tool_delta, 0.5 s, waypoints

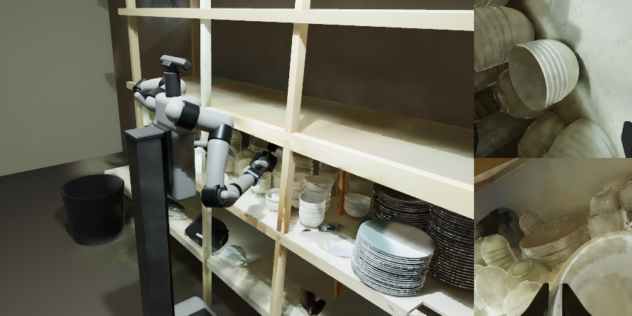R 145 647 1829, 24 -10 96, 90 40 -18, 8. L -48 724 1929, 75 65 -8, -65 76 7, 88. Camera 906, 0 34 94, 100 0 0

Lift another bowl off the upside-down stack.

R507577524473467447492 L466559487457470546502
